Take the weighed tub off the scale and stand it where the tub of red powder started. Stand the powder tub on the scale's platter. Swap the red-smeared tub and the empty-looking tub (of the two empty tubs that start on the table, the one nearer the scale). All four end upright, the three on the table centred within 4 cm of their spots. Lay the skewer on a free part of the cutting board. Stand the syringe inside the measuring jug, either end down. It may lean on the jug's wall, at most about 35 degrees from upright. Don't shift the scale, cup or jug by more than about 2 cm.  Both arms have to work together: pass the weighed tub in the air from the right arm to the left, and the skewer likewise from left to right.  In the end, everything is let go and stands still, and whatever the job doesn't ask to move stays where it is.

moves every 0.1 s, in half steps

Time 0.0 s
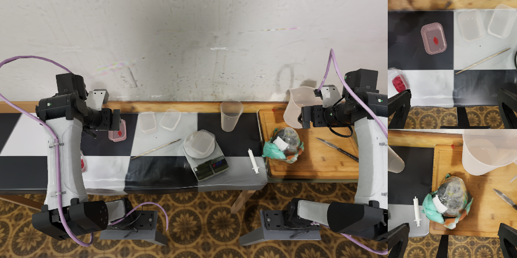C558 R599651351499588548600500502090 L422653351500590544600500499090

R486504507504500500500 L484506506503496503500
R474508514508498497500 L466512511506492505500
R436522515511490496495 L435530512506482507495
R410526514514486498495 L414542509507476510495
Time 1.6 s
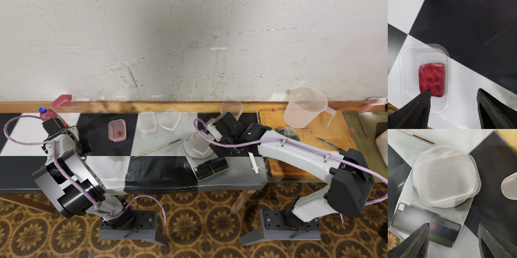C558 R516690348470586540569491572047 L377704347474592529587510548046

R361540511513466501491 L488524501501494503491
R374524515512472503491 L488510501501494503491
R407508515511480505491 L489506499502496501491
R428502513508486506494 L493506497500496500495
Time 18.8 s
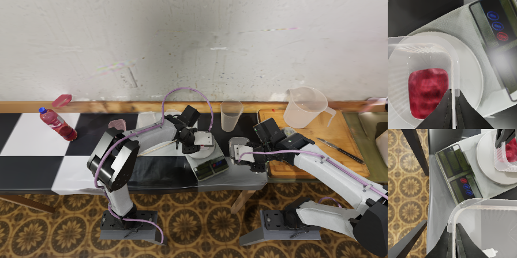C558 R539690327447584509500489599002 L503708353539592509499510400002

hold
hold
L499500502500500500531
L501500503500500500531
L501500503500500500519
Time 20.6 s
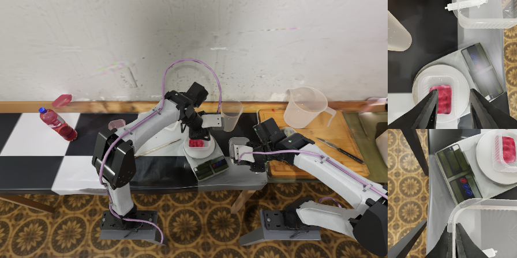C558 R539690328447584510500489599002 L514682354549587498498498400032

R482498510502506501500 L553470494470496489500
R463494518504514502500 L538478493477496492500
R427494515502512501500 L518482489486498496500
R402490512501508503500 L512482492491498496500
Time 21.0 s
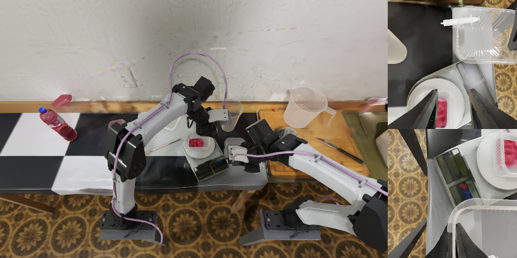C558 R534691328448585510501489599002 L519680355551585490499489401032

R392488510503504503500 L508488493495498498500
R397486510503504503500 L504494495
R421488510503504503500 L503494497
R440488510503506503500 L503494497
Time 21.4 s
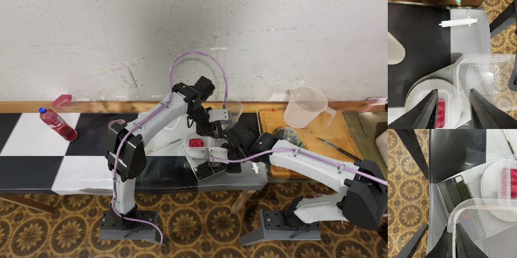C558 R517692327448585508497489599002 L520679354552585489499488401032

R467488509502506505500 L505494498
R482488510501506503500 L504496500
R490488508501506503500
R492490507
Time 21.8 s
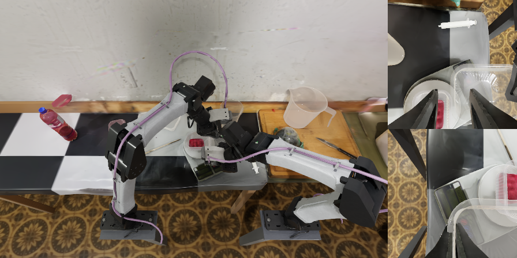C558 R515691328448585509499489599002 L520678354552584488499487401032

R494492504
R494492504
R494492504
R497494503
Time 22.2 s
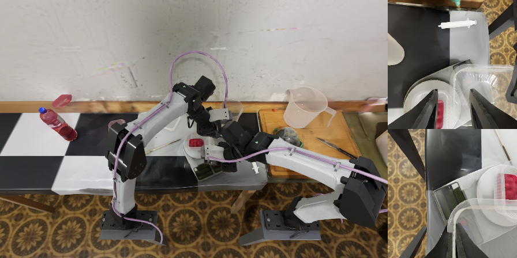C558 R514690328448585510501489599002 L520678354552584488500487401032

R497498501
hold
hold
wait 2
L509516504504502495500
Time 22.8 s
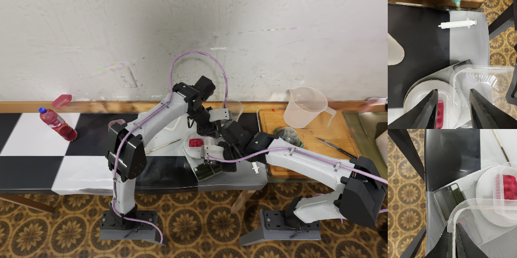C558 R514690328447584510501489599002 L520678354553584489500487401032

L516532507509504491500
L513552501506506492500
L508560493504506495500
L503548488502504496500
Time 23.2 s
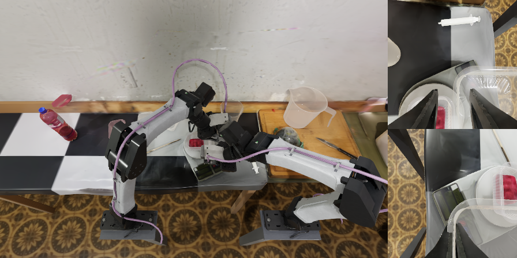C558 R514690328447584510501488599002 L521687354553584488499487401032

L500540487501504498500
L498522490
L499508493
L500500496503502497495
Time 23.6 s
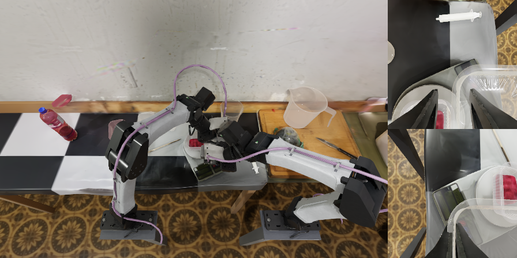C558 R514690328447584510501488599002 L521691353554584488498487401031

L499500493503502499495
L497500492503502499491
L496500489500502500491
L494498493500502500491
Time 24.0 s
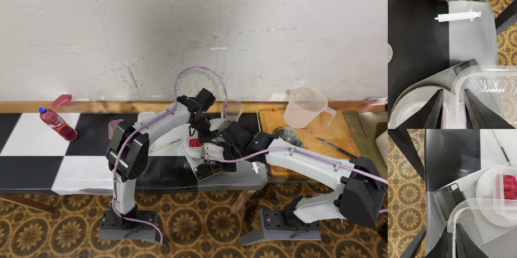C558 R514690328447584510501489599002 L522692352554583487498486401019

L497492497503502499491
L496492498503502499492
L496494500503500499493
L497496503502500501495
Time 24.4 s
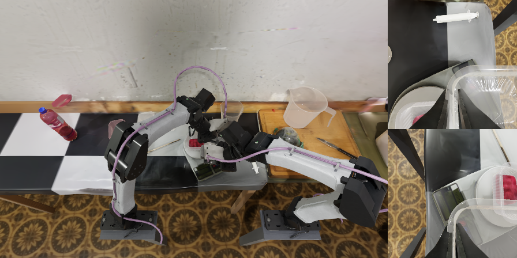C558 R514690328447584510501488599002 L522691352554583487497487401007

L497498503502500501495
L499498502502500501495
R503502497
R506504496 L500498496
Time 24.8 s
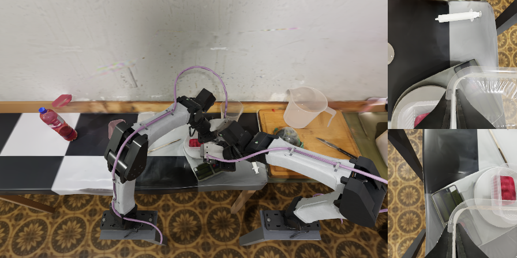C558 R513690329447584511503488599003 L522691352553584489498488401004

R506504496 L500498496
R506504496 L500496496
R504504495 L500498496498502499506
R504504495 L500496496
R504504495 L502496496
R504502495 L502496496
R503502497 L502496496
L502496496
L502496496
L501496498
L501496498
L501496498
L501498498
L501496498
L501496498
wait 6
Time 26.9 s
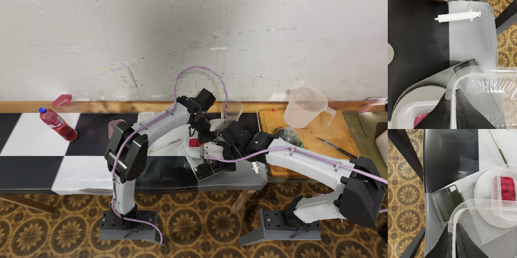C558 R513690329447584511501488599003 L522691352553584489497488401004

R501502498500500500530
R501502498500500500530
R499500502499504502518 L500502504
R497498507498510504500 L501504512504492502500
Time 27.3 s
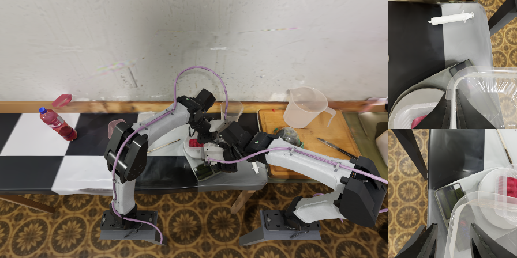C558 R514690327448585509496487599032 L522691350554583485492487401004

R497498507498510504500 L500504513503492503500
R498498505498510504500 L499504511501492503500
R507490499496508500500 L499504511501492503500
R518482489494506495500 L499504511501492503500
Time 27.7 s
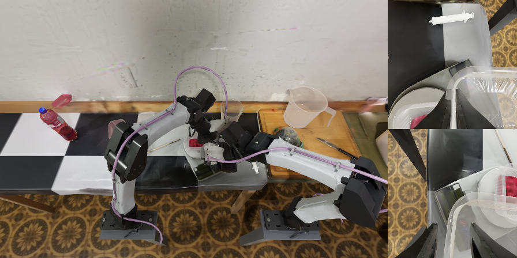C558 R514690327448585509499489599032 L522691350554583485494486401004

R520458489495502496500 L499504511503494503500
R517434497500502500500 L499504511
R511432496501498503500 L480504511506496501500
R503436497504494506500 L465504510507496499500
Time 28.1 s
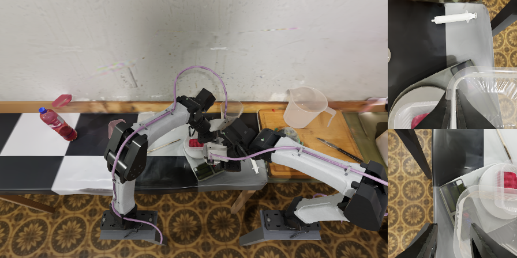C558 R517685325450586508499491600032 L522691351554583486496486401004

R513452506499490506500 L425508505505492498500
R522462514496486505500 L394516500502490501500
R539458540490486507500 L362524494501486503500
R547452557488486508500 L348526490499486502500
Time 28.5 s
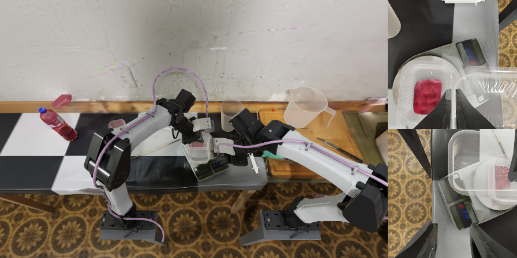C558 R522680328450586505499493600032 L506690352555583493505488401004

R557446588487490509500 L339526486499486502500
R563444603486494511500 L340526484497486501500
R557448601488494512495 L341528478496488500500
R547452590491494511495 L343530472494490499500
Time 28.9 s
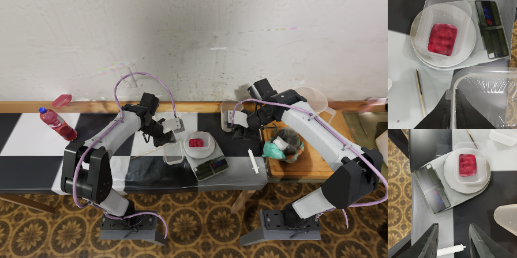C558 R534672350448585504506498600029 L474692354554584505524491403004

R531464558493492510500 L346528471495490498500
R517472541495492511500 L349528469493490497500
R504482515496490509500 L352526468492488494500
R496486505497492507500 L355526467492488494500
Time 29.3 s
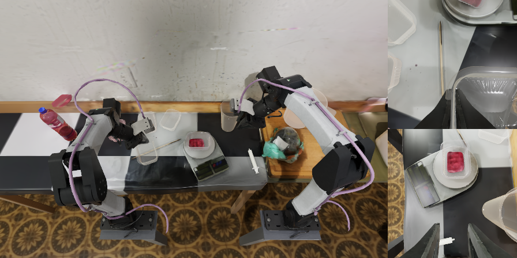C558 R539669358446584502505500600028 L445694355550585516540493408004

R492490498498492508500 L359526466490488493500
R491490500498494508500 L362528470489488491500
R492490503501494507500 L361526478490486489500
R491490505501494507500 L359522482490484489500
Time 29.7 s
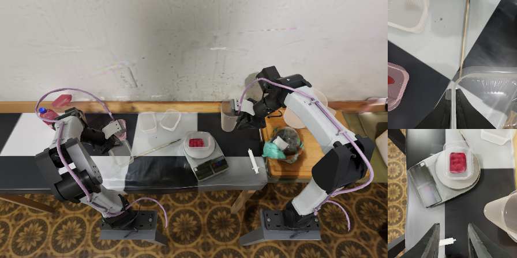C558 R538668357446584501503501600028 L418696353547585523554492416004

R493492506499496506500 L362520481490484489500
R496494505 L364522480488484488500
L368522477489482486500
L368526477487482485500
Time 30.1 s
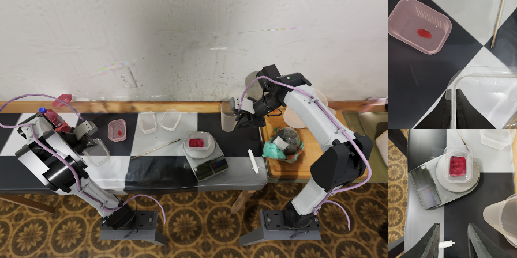C558 R538668358444583500502502600028 L390697354543585531567493426004

L362530479489480486500
L357534485490480489500
L369552488493484490500
L386572490494486493500
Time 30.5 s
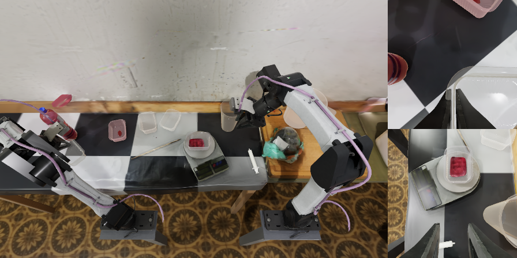C558 R538667358443582500502502600028 L361700355535586538577497437004

L448588485492494488500
L495596482490500482500
L522588486490504482500
L526582486492506483500
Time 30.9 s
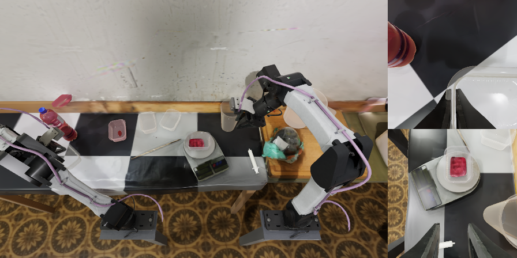C558 R538667358443582500502502600028 L355708354534586539580495440004

L530578487492506483500
L531576486490506482500
L531564486492506483500
L531552486492506483500
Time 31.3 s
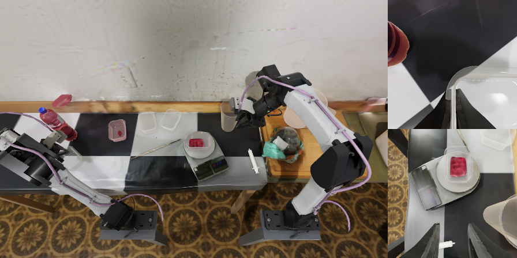C558 R538667358443582500502502600028 L355713354535585538579494439004

L531544486491506485500
L531540486491506485500
L531540486492506483500
L532540484492504483500
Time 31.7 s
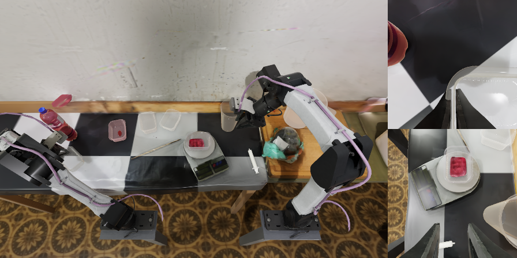C558 R538667358443582500502502600028 L355715354536585538579494439004

L529536485491504485500
L525522489494502489500
L511504494496502494500
L505496498
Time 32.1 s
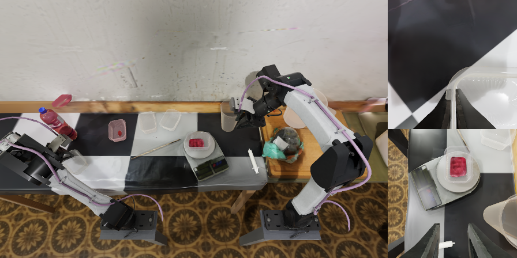C558 R538667358443582500502502600028 L358719352542584535578487438004

L503496499
hold
L496498500
L495498502
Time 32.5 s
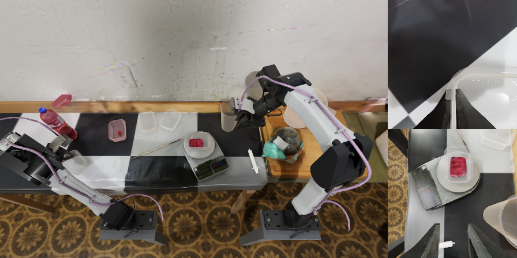C558 R538667358443582500502502600028 L359719351543584534577486438004

L495498502
L497498503
hold
hold
hold
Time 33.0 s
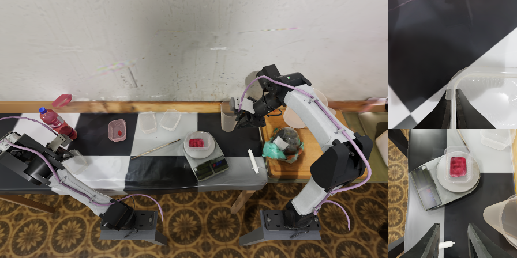C558 R538667358443582500502502600028 L359719352542584534577486438004

L497500501502500501529
L497500501502500501529
L499500502502500501517
hold
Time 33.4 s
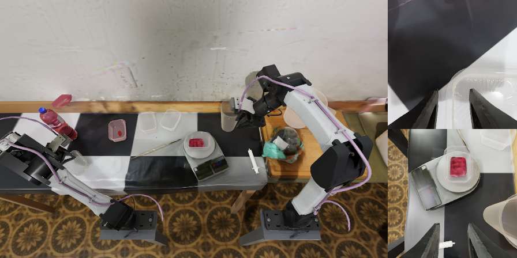C558 R538667358444583500502502600028 L359719352542584534577486438032

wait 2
L503482499499500497500
L508462497496500494500
L508444497496500494500
L508434497496500494500
L500424504503502503500
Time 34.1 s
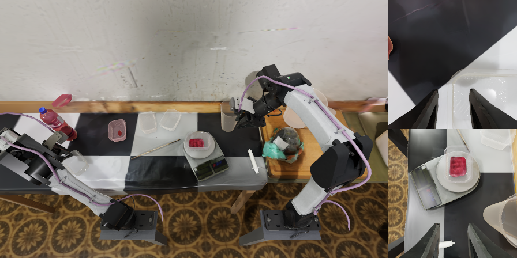C558 R538667358444583500502502600028 L358712352543584534577485438032

L491414511510506516500
L534434502511512518500
L579452490511518518500
L628480479509522515500
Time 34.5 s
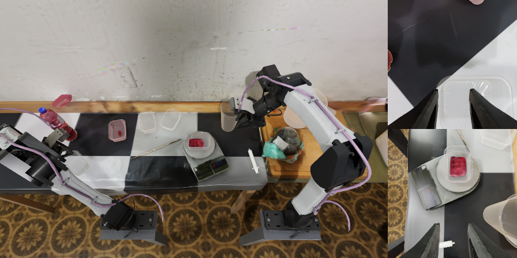C558 R538667358444583500502502600028 L366706351542584534574489434032

L639502480509524515500
L638520491510524518500
L638528501510522518500
L640528516511522518500
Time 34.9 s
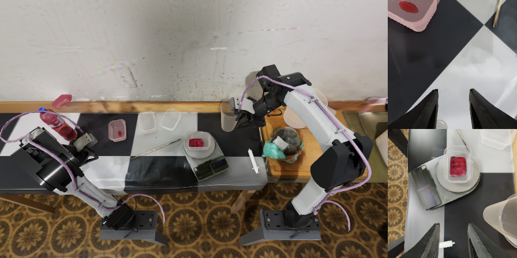C558 R538667358444583500502502600028 L394709347546585527563491423032

L641528527511520518500
L640528535512520517500
L641528538510520516500
L622526536509518513500
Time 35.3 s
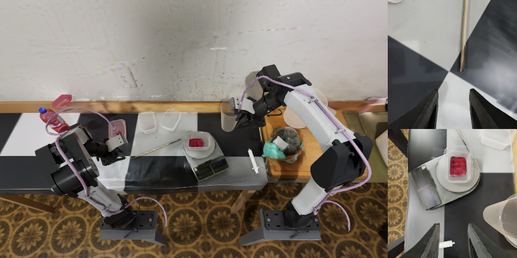C558 R538667358444583500502502600028 L422715349546586520547495412032

L604522532508514510500
L569514527507506508495
L545508521507502508495
L519500515506498505500
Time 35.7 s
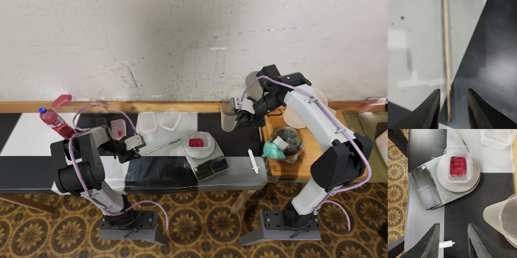C558 R538667358444583500502502600028 L435718352547587516539497408027

L503498512506496505500
L496496509506494505500
L495496506505496504500
L497496503505496504500
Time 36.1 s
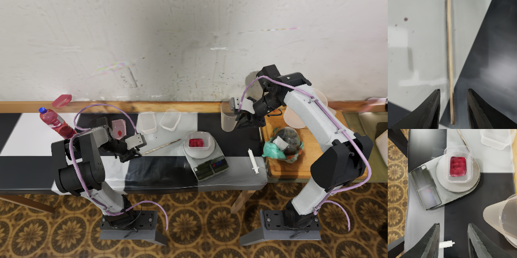C558 R538667358444583500502502600028 L435718353546587518540498408027

L497496503505496504500
L499496502
L498498504
hold
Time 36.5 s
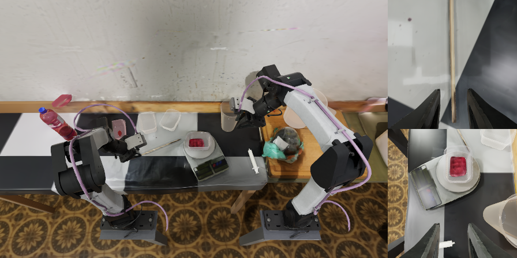C558 R538667358444583500502502600028 L435717353544587520541500409027

hold
hold
hold
hold
L500512504
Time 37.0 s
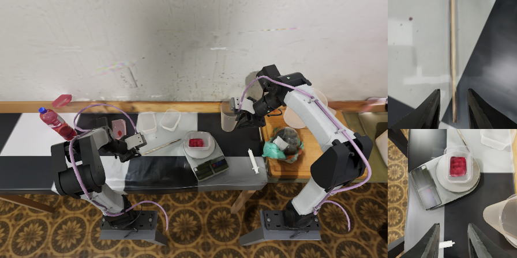C558 R538667358444583500502502600028 L435717353544588520541501409027

L498522510503498499500
L498530508
L500536504
L502534501
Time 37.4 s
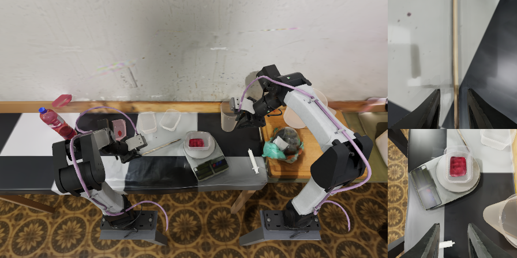C558 R538667358444583500502502600028 L435721354543587522542502409027

L503532499496500498500
L503522499496500498495
L503514499496500498495
L503508499498500499491
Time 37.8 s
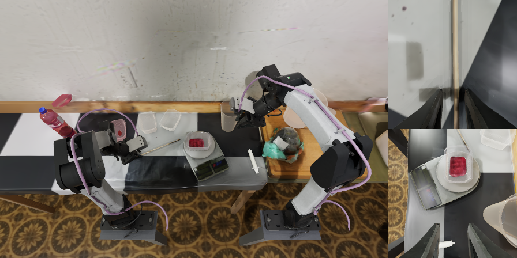C558 R538667358444583500502502600028 L435723354543587522542501409021

L501508498498500499491
L501508498498500499491
L501508498498500499493
L501506498496500498494
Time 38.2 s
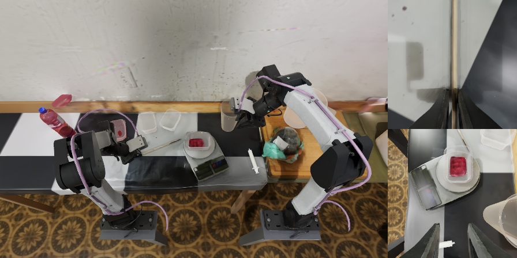C558 R538667358444583500502502600028 L435724354543587522542501409007

L502506496496500498495
L501504498498500499495
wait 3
L502490490495500498506
L507480481490500498500
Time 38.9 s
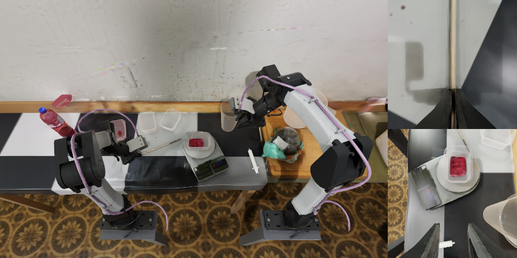C558 R538667358444583500502502600028 L435724353544587521542500409004

L504462486492500498500
L501444498498500499500
L496436514506502501500
L493438519512500503500
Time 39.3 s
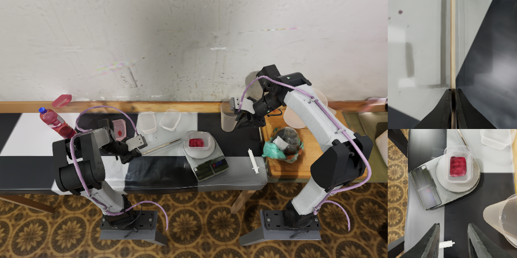C558 R538667358444583500502502600028 L435719352545588517542496409004

L496456514510502502500
L498470508506502501500
L498476508506502501500
L497476512508500502500
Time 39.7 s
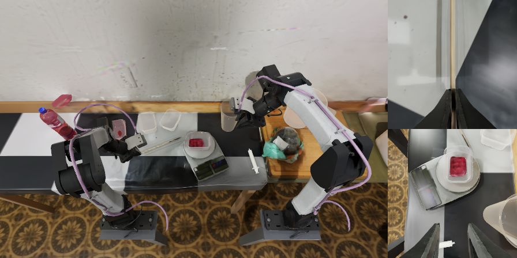C558 R538667358444583500502502600028 L436718352545588517542496409004

L497476512508500502500
L497478512508502502500
L497478512508500502500
L498484510506500501500
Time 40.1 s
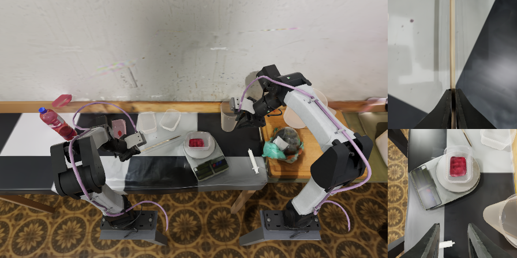C558 R538667358444583500502502600028 L435715353544588520542499409004

L498492504
hold
hold
hold
L506484487495500498500
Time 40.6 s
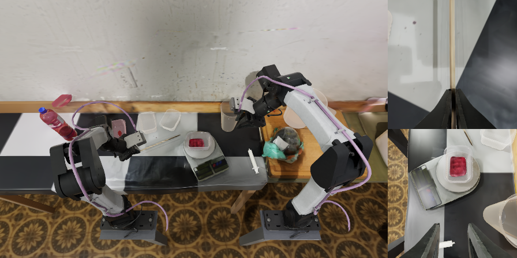C558 R538667358444583500502502600028 L435715353544588520542499409004

L509468476486500496500
L517436482488498497500
L524412491492496498500
L555400501496502500500
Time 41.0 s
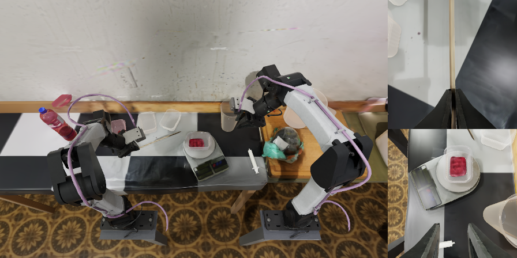C558 R538667358444583500502502600028 L436706353545588519542498409004

L583398507497506501500
L614420501494514499500
L626440498491514500500
L632458495489516504500
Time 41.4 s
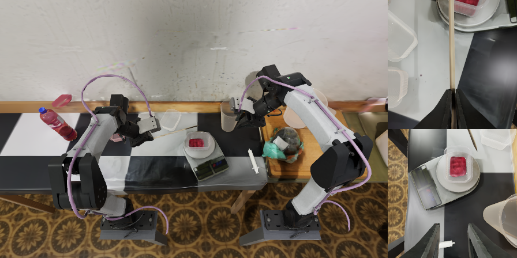C558 R538667358444583500502502600028 L458689355548586515528501404004

L635464498489516504500
L634468504490516507500
L631474507490516507500
L627476510492516507500
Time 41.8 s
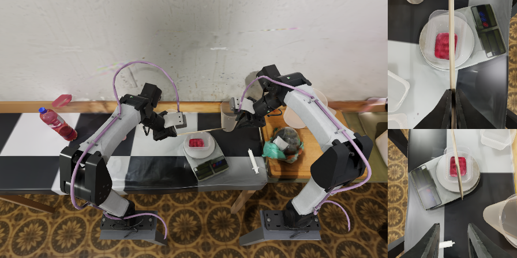C558 R538667358444583500502502600028 L482680355550587505511500401004

L624476513495516506500
L610480515498512505500
L594486516498510505500
L564498514498504505500
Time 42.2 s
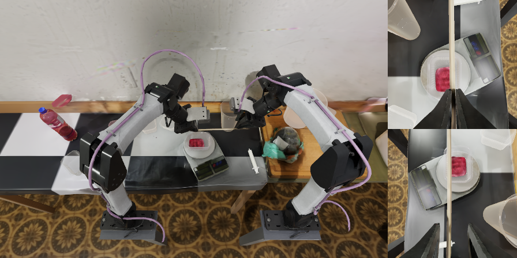C558 R538667358444583500502502600028 L502674356551586500499501400004

L546504515498502505500
L519512511497498507500
L508516510497496507500
L500518509498494505500
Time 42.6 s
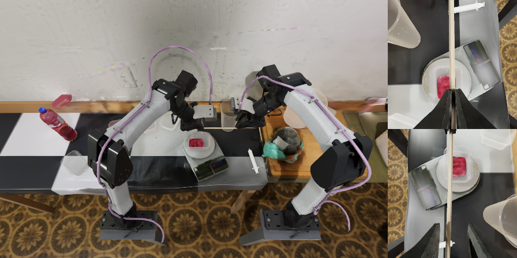C558 R538667358444583500502502600028 L506673357550586499497500400004

L500518509498494505500
L502518510499496506500
L501518512500496504500
L502516510
